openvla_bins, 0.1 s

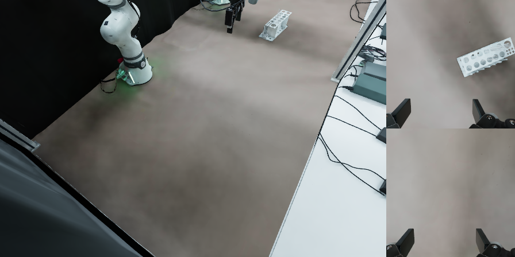R 173 -436 885, 7 52 85, -46 77 -43, 88. L 679 -1010 1232, 3 68 73, -90 34 -28, 88. Camera 859, -7 -56 -83

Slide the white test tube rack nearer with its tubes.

128 121 138 126 131 127 255 127 137 135 122 136 139 255
